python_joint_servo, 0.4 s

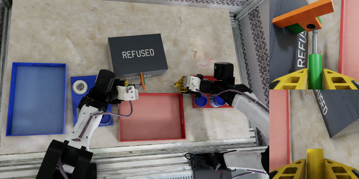R joints 5 96 53 -22 -43 -71, 338 -159 79, 25 70 -67, 97 -15 20, 19. L joints -20 96 44 5 29 59, 335 80 63, 36 -67 -65, -91 -11 -40, 16. Camera 153 202 860, 20 -19 -96, -5 -98 19
right.servo_j([0.092, 1.670, 0.920, -0.382, -0.750, -1.238])
right.gripper.move(0.019)
left.servo_j([-0.344, 1.675, 0.771, 0.080, 0.510, 1.030])
left.gripper.move(0.016)

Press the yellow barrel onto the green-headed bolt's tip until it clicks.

right.servo_j([0.273, 1.651, 0.870, -0.135, -0.697, -1.245])
right.gripper.move(0.000)
left.servo_j([-0.344, 1.673, 0.776, 0.094, 0.517, 1.032])
left.gripper.move(0.000)
